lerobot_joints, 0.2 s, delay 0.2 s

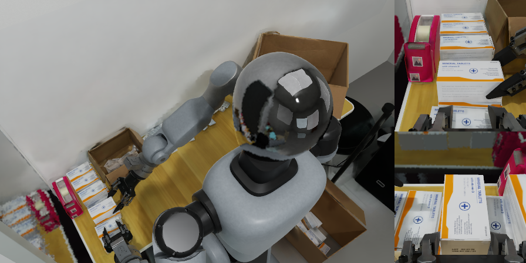R joints -169 -92 89 79 78 -10 -4, 367 306 63, 1 75 -66, 100 -1 0, 55. L joints 137 -69 -52 -132 -30 10 -1, 285 340 94, 85 -1 -53, -1 -100 0, 41. Camera -220 318 1216, 48 -33 -81, -57 -82 0
{"right_j1.pos": -168.7, "right_j2.pos": -91.5, "right_j3.pos": 89.3, "right_j4.pos": 79.4, "right_j5.pos": 78.3, "right_j6.pos": -10.2, "right_j7.pos": -4.3, "right_grip.pos": 54, "left_j1.pos": 136.6, "left_j2.pos": -69.4, "left_j3.pos": -51.6, "left_j4.pos": -131.7, "left_j5.pos": -30.3, "left_j6.pos": 10.2, "left_j7.pos": -0.7, "left_grip.pos": 40}

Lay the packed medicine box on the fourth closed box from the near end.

{"right_j1.pos": -167.7, "right_j2.pos": -90.0, "right_j3.pos": 89.5, "right_j4.pos": 81.6, "right_j5.pos": 78.4, "right_j6.pos": -10.5, "right_j7.pos": -4.2, "right_grip.pos": 66, "left_j1.pos": 136.2, "left_j2.pos": -69.3, "left_j3.pos": -51.5, "left_j4.pos": -131.5, "left_j5.pos": -30.2, "left_j6.pos": 10.4, "left_j7.pos": -0.7, "left_grip.pos": 39}
